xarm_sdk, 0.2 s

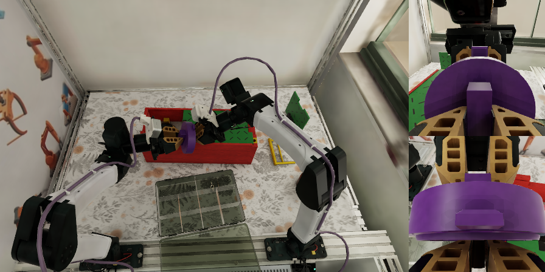R 306 20 246, -14 85 -50, 99 15 -3, 10. L 298 69 258, 15 -99 -1, -99 -15 2, 18. Camera -102 16 879, 54 -3 -84, -5 -100 1
right.set_servo_cartesian([305.7, 19.7, 246.0, -176.7, -59.7, 95.6])
right.set_gripper_position(96)
left.set_servo_cartesian([298.4, 68.7, 258.2, 119.3, -88.4, -20.7])
left.set_gripper_position(164)

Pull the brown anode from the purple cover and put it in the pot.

right.set_servo_cartesian([313.2, -1.0, 225.1, -172.7, -54.0, 88.4])
right.set_gripper_position(0)
left.set_servo_cartesian([302.8, 77.1, 270.4, -70.2, -88.3, -189.2])
left.set_gripper_position(0)
